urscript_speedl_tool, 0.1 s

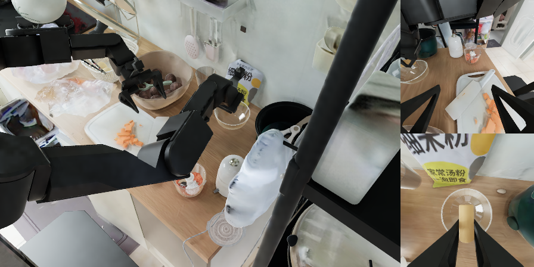R 101 845 798, 27 89 37, 81 -1 -58, 24. L -157 786 761, 55 41 -72, -79 -1 -61, 99. Camera 940, 0 78 63, 100 0 0

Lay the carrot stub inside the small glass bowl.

speedl(in_tool([0.009, 0.003, 0.001, -0.04, -0.05, 0.01]), a=5) # right
rq_move(232) # right
speedl(in_tool([0.003, -0.002, -0.003, 0.00, 0.00, 0.00]), a=5) # left
rq_move(0) # left
